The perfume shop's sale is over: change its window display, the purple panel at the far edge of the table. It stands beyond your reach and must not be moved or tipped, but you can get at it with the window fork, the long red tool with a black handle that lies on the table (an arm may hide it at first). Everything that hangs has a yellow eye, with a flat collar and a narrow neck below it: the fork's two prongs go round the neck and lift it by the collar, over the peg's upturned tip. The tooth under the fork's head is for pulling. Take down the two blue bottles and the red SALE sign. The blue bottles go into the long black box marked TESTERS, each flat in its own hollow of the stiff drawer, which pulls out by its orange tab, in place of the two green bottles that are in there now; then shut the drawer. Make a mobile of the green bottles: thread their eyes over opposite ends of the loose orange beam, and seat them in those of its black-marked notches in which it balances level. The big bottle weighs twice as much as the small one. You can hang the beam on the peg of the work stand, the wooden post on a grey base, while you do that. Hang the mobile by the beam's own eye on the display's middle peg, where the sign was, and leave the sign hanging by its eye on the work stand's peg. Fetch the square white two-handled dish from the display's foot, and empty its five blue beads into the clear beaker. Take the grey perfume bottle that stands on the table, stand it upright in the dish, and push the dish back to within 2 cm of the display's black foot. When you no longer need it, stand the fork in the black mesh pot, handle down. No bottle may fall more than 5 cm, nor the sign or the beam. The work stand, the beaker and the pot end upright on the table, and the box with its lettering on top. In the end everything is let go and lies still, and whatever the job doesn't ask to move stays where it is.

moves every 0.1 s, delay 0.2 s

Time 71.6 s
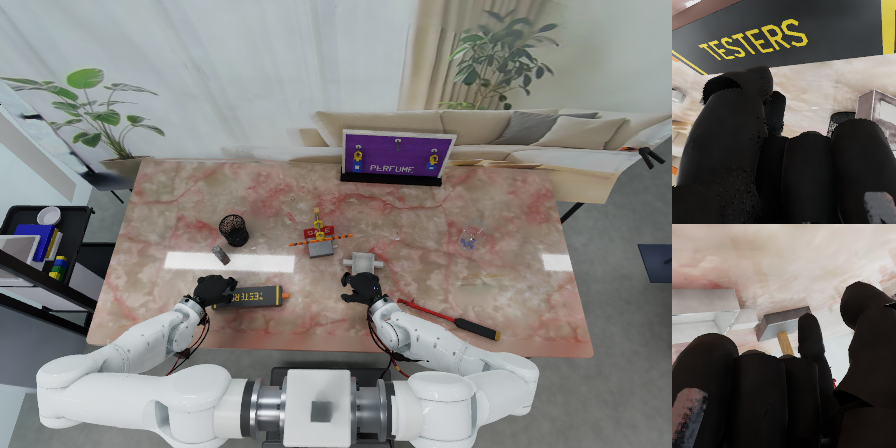C564 R502813349414552500496494400022e597752274 L419813347553585503495499600007e368717268

R434506502498497499500
R443504502
R452504502499499499500
R469504501e475505514
R480501501e484502510
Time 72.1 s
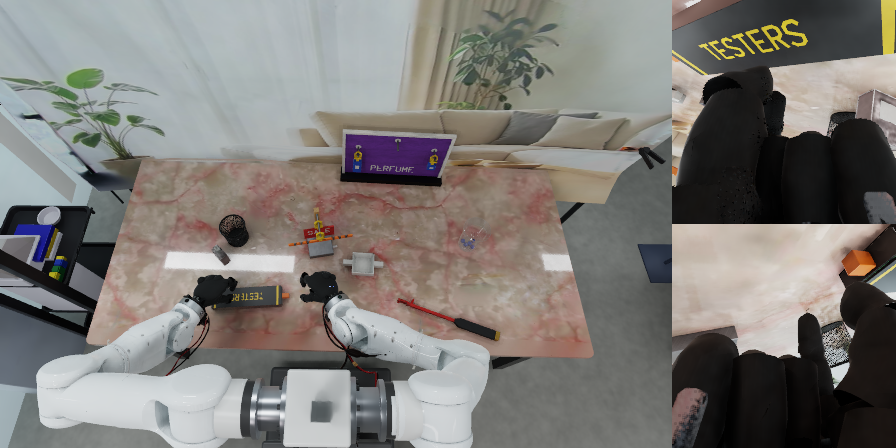C564 R471817350416553495499490400022e577764284 L419813347553585503495499600007e368717268

R492501501
R496500500
hold
hold
hold
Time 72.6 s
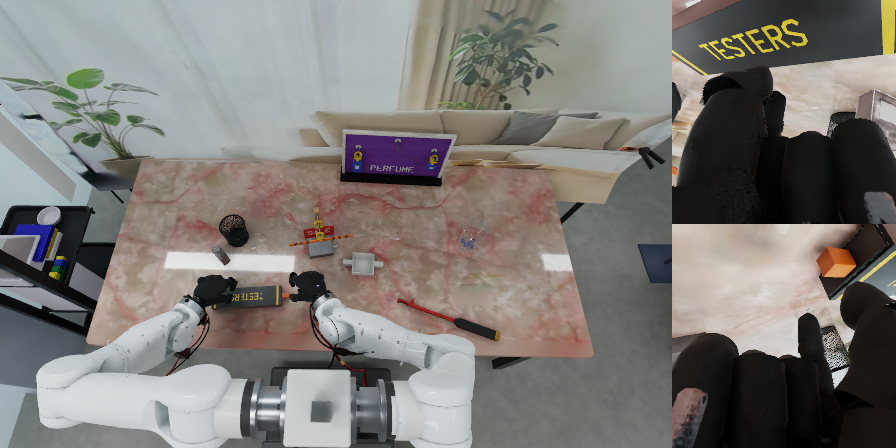C564 R464817350416554495500490401022e570766288 L419813347553585503495499600007e368717268

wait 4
R495506499500499500500 L500506500
R491512498 L500512500
R488517497 L500518499
R486521496 L500521499
R489518496 L500519498
R492513497 L500515497
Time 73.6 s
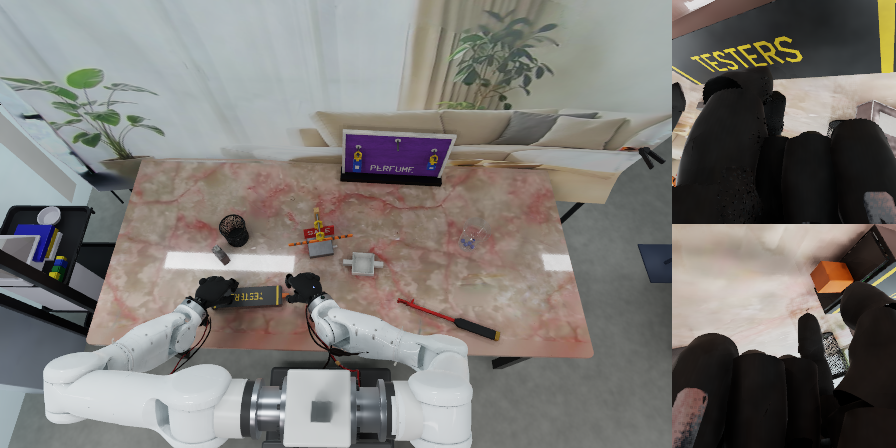C564 R460822350416554494501491400022e566767288 L419818347553585503495499600007e368720270

R496507499 L499510495
R499503498 L500507494
R499501498499499500476 L500507493
R499500498499499500476 L500506494
R500500499499500500493 L500506494
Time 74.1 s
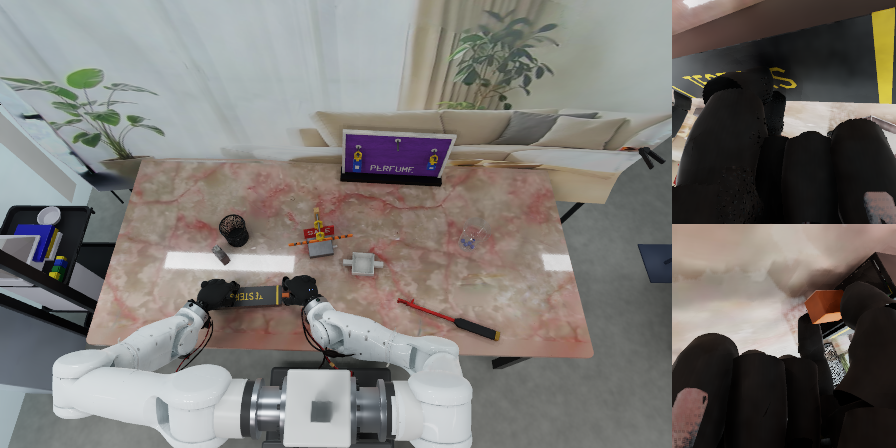C564 R458826350416554494501490400016e562768287 L419822347553585505494498600007e369724272

R500500499500500500493 L500506494
R500500499500500500493 L500506494
L500506494
L500506494
L500506494
L500506494
L500506494
R505500500 L500506494
R510500500 L500506494
R522500502 L499506494
R532500502 L499506494
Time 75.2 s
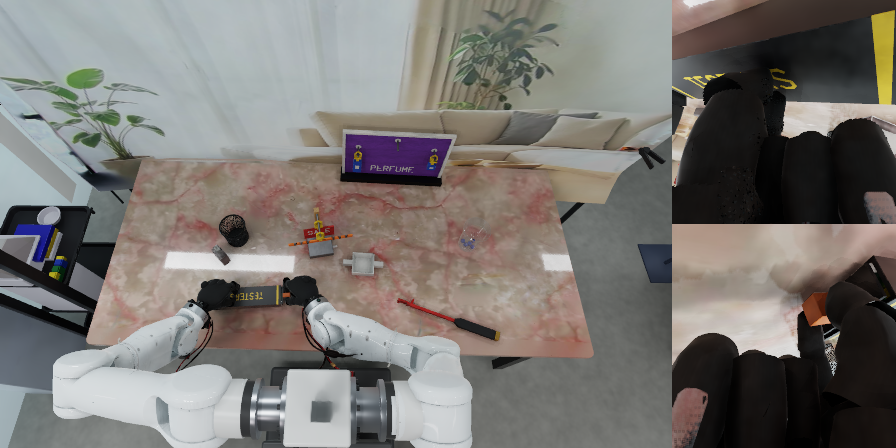C564 R459826349416554494501490401010e564768287 L419822346553585505494498600007e369724272

R540500504 L499506495
R542500504 L499506495
R543500505 L499506495
R543500505 L499506495
R543500505 L499506495
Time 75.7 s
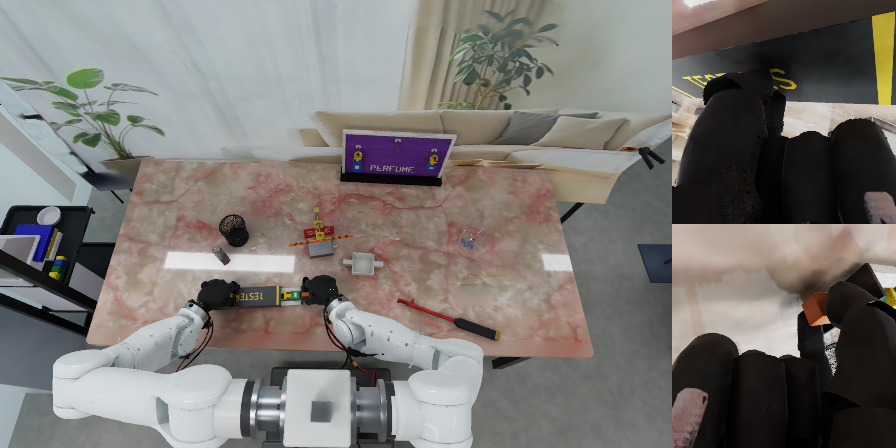C564 R476826350416554493501490401010e577764284 L419822346553584505495498600007e369724272

R544500505 L499506495
R544501506 L499506495
R544501506 L499506495
R541500506 L499506495
R538500506 L499506495
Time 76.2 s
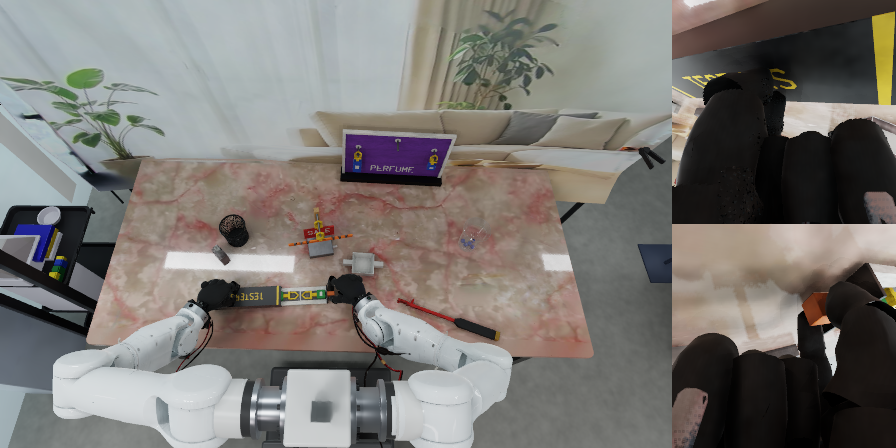C564 R497826351416553493502489401010e590757280 L419822346553584505495498600007e369724272

R527500505 L499506495
R518500504 L499506495
R510500504 L499506495
R505500503 L499506495
R503500503500500500517 L499506495
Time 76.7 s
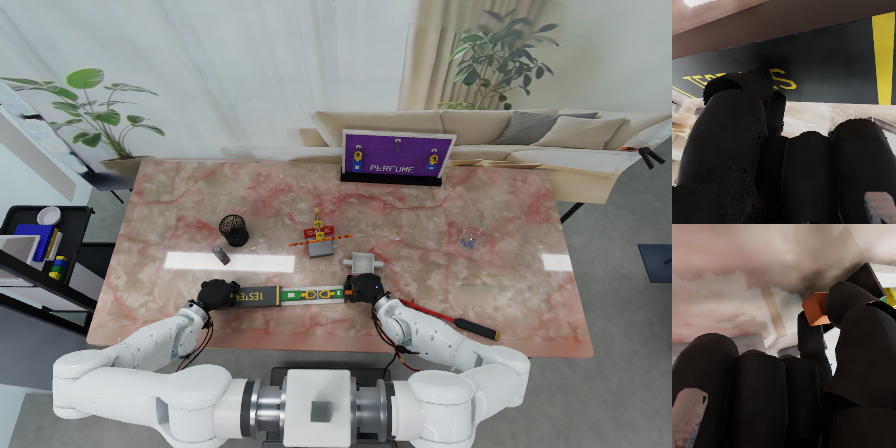C564 R509826351416554493502489401010e596752278 L419822346553584505495498600007e369724272

R503500503500500500517 L499506495
R503500503500501500509 L499506495
R502500504 L499506495
R501500503 L499506495
L499506495
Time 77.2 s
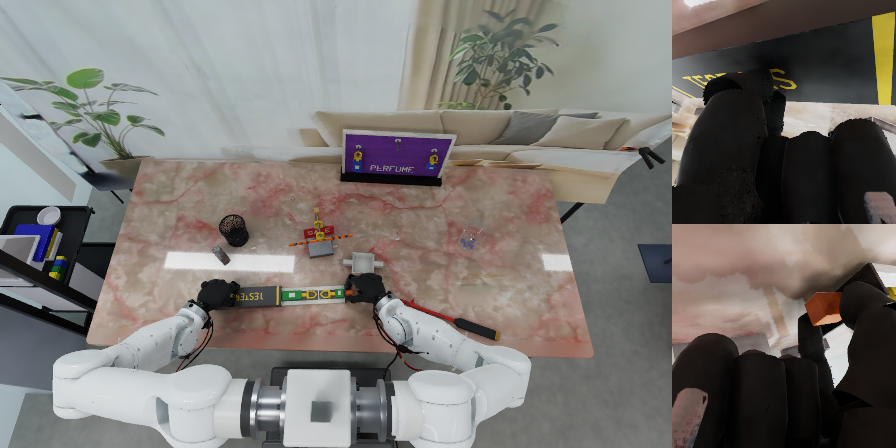C564 R510826352416554493501489401021e597752278 L419822346553584505495498600007e369724272

L499506495
L499506495
L499506495
L499506495
R500492500 L499501495
R500485500 L499495495
R500480500501499497500 L502484496498500502500
R499480499502499494500 L505475500499500503500
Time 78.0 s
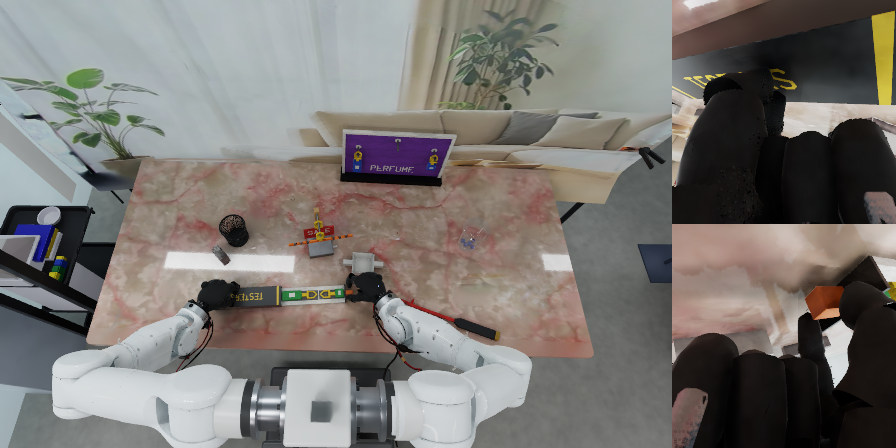C564 R510824352416554493501489401021e597751278 L419822346553585504495499600007e369723271

R497484499504498487516 L522480504500500510535
R495490497504498481516 L537491505500500518535
R492491497505497478508 L555494504499501521515
R490491496506496476500 L562494506498501524500
R489492496505497479500 L566494506498502524500
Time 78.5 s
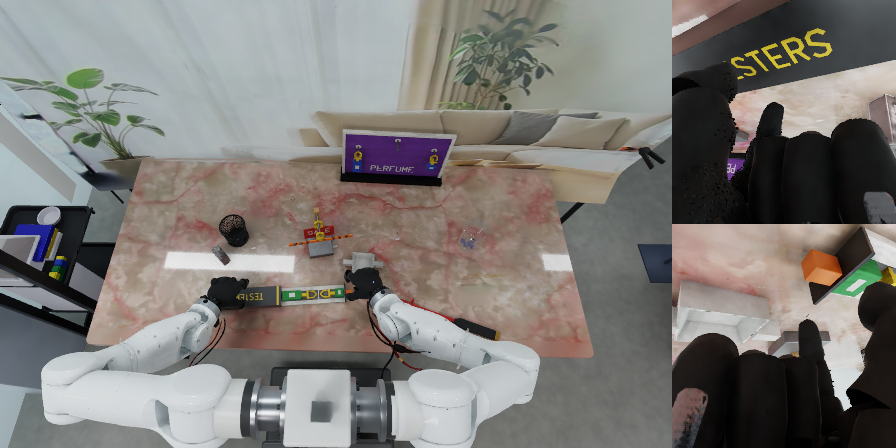C564 R510818352431573495501494400036e600747280 L427817346532595502494500600038e369721272

R490493496504497483500 L566494506499502524500
R493495497503498488500 L557496504499501521500
R495497498502498493500 L550497504499502518500
R497499498500499497500 L532499504499502513500
L521500502499500507500
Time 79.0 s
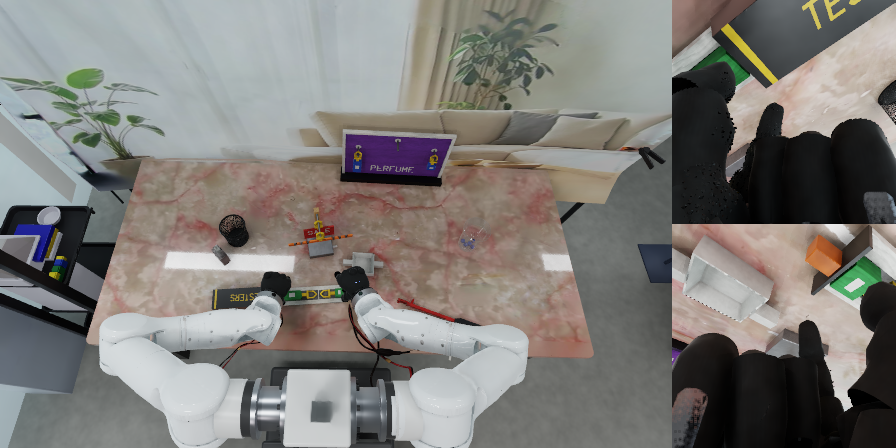C564 R507815351458591499504500400036e596746289 L455815348487599499494500600039e383735294

L508501501e510511502
L503501500
hold
hold
hold
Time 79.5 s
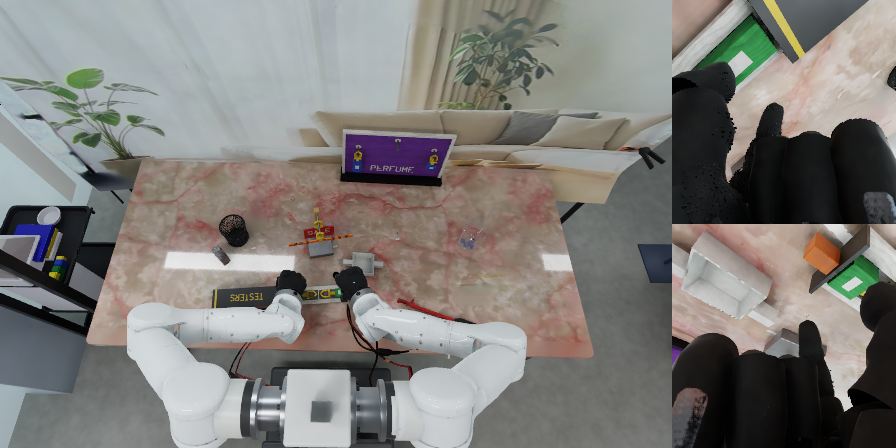C564 R507815351460591498504500400036e595746290 L463815348477597499495500600039e392742300

Le498510489
Le498520478
L498502498e498524472
L498502499e500525470
L497501499e503527466
L496501499e505528463
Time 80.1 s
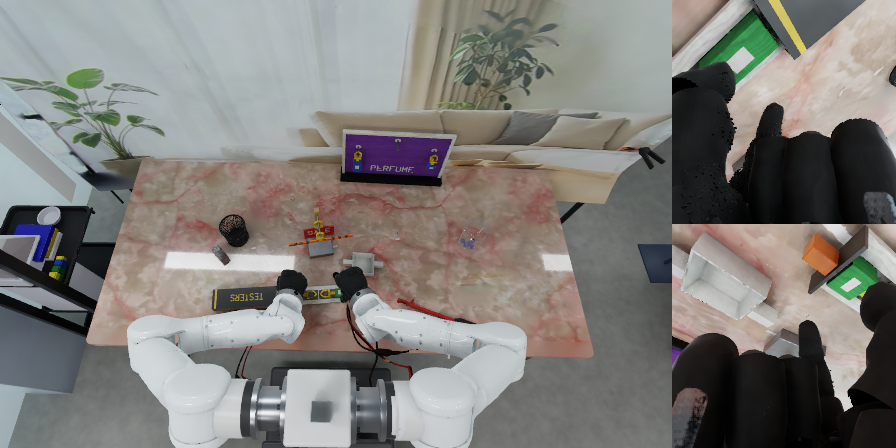C564 R507815351460591498504500400036e595746290 L463815348478598499496500600039e391748294

L495501499e508528461
L493501500e510528459
L492502499e513527458
L491502499e515526458
L491502499e518525458
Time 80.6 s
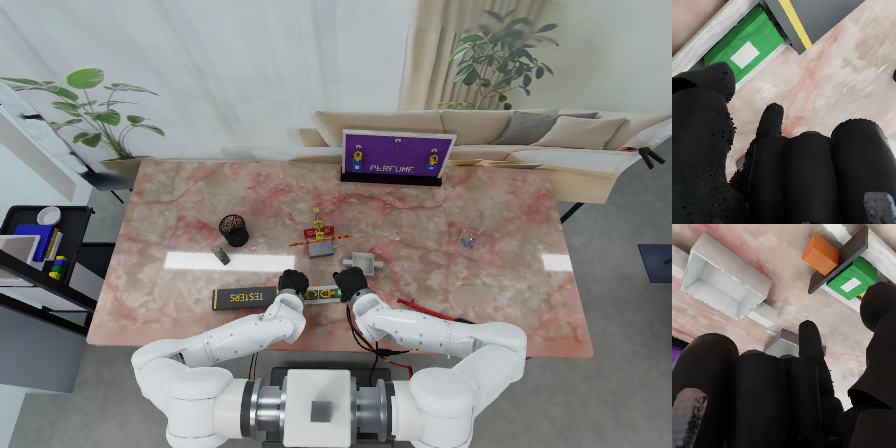C564 R507815351460591498504500400036e595746290 L465815348479598499496500600039e394758281

L491502499e521523458
L491502499e524522458
L491503499e521517465
L492503499
L493502499
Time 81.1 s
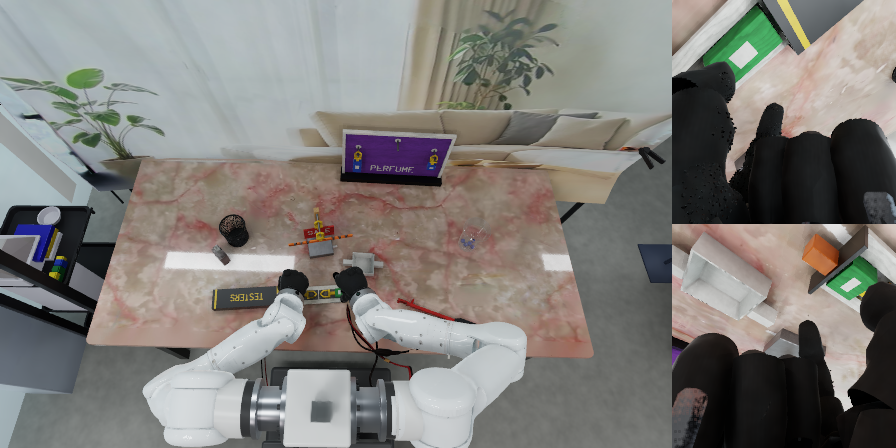C564 R507815351460591498504500400036e595746290 L464815348479598499496500600039e401767268

L495501500
L496501500
L498500500
hold
hold
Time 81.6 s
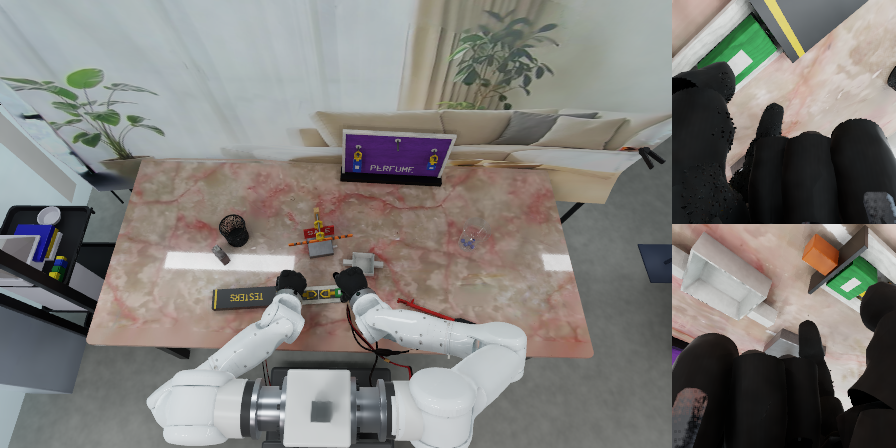C564 R507815351460591498504500400036e595746290 L463815348477597499495500600039e403769263

hold
hold
hold
R497508501 L498508500
R494516502501499500500 L496516500
R492523500 L493524498500499500500
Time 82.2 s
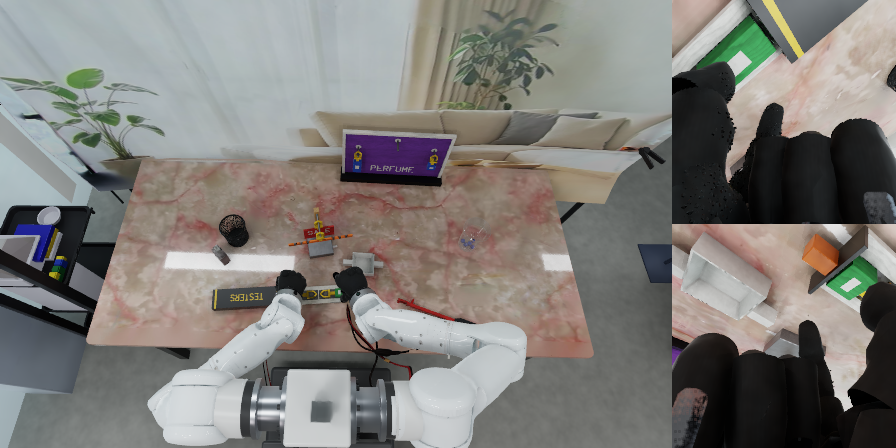C564 R506815351460591498504500400036e595746290 L462816348477597499495500600039e404769262

R492526499 L492526498
R493521498 L493522498
R495517498 L495516499
R498509498 L497508499
R500504498e500504495 L499504499
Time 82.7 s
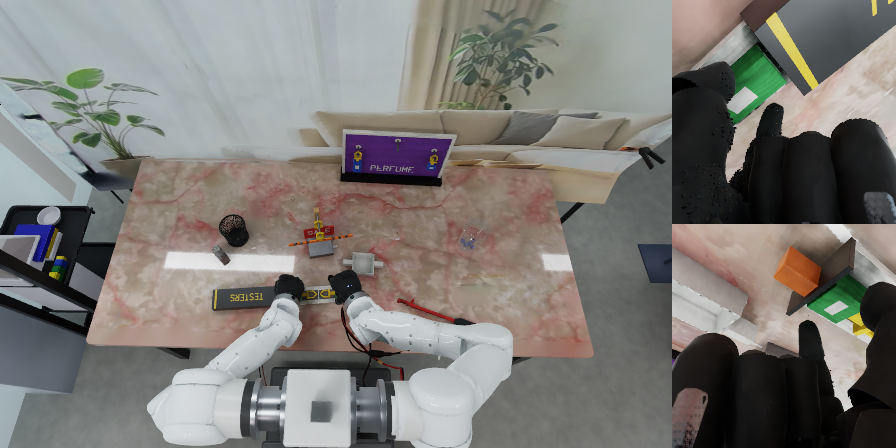C564 R502824352459591499505501400036e590751291 L460825348477597500495499600039e404769260

R501502499500499500462 L500501500500499500460
R501502500499500501462 L500501500500499500460
R502501501500500500480 L499501500500500500474
R502501500500500500480 L499501500500500500475
R502501500500500500480 L499500500500500500475
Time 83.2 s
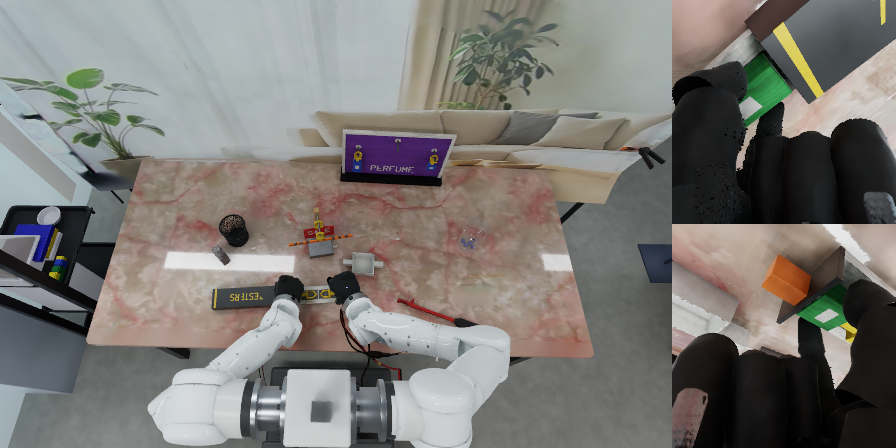C564 R501826351459591498506501400023e589753290 L460827348478597499494499600029e404770260

hold
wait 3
R500493500 L500492500
R500485500 L500485500
R503476504500500503490 L498478503500500497490
R505472506500500506490 L497475506501500493490
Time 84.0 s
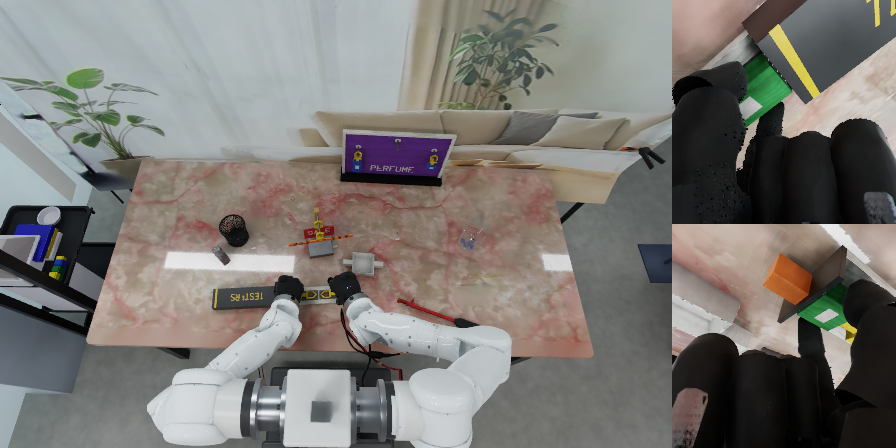C564 R502825351459591498506500400023e590752289 L460825348478597499494500600029e403769260

R516475514500500515490 L492480512501501485490
R524480519500500523490 L488487516501502477490
R535485522499501525490 L481490520502501475490
R535487522498501526490 L479492520502500475490
R534488524498502526490 L478495520501500475490
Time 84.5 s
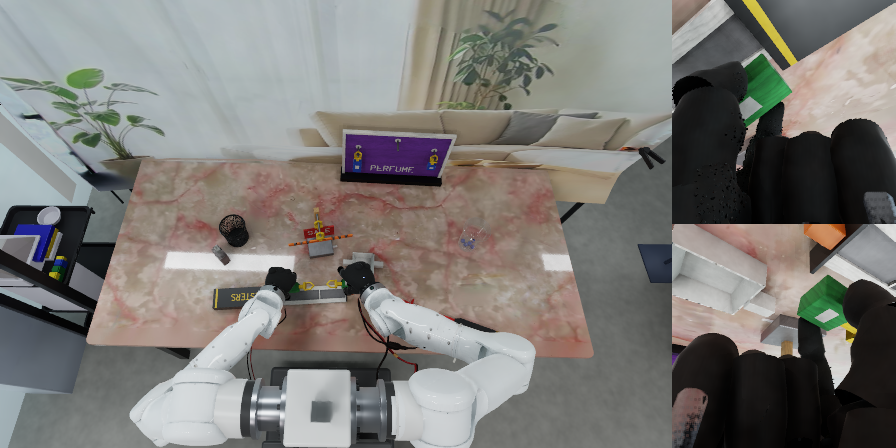C564 R508813356436577496507500400023e599746283 L458817352506600498497502600029e396765258

R532489524498501526490 L479496520501500474490
R525489528498501526490 L482496520501500474490
R519489532498501526490 L485497520501500474490
R506488535499501526490 L492496521501500474490
R501488540499501526490 L497496522500501474490
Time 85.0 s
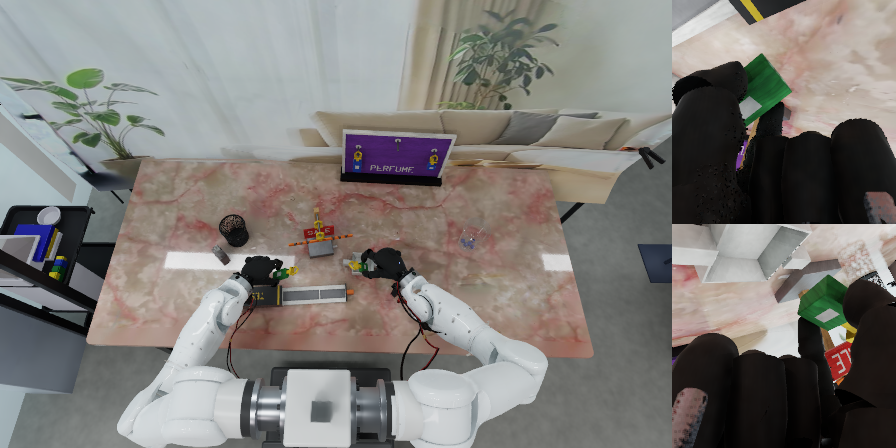C564 R523806367407536494507500400023e601746280 L452813361554584498502502600029e393762256

R496488538499500524490 L503496523500501473490
R496490535499501520490 L505496525501500473490
R496493525499501513490 L508497521501501476490
R497495516500500508490 L508498519500501479490
R499497508500500504490 L506499514500501485490
